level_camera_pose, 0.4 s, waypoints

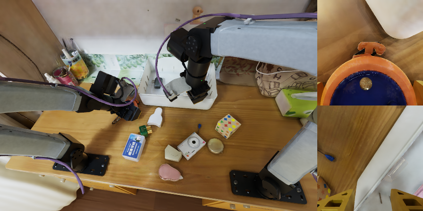R 84 416 344, -2 99 15, -39 -14 91, 35. L -173 525 380, 34 83 44, 79 0 -61, 92. Camera 543, -6 81 59, 100 8 0
R521604336498599515461486591035 L457631345534583544579500439092

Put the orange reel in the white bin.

R520615303501600501440500580035
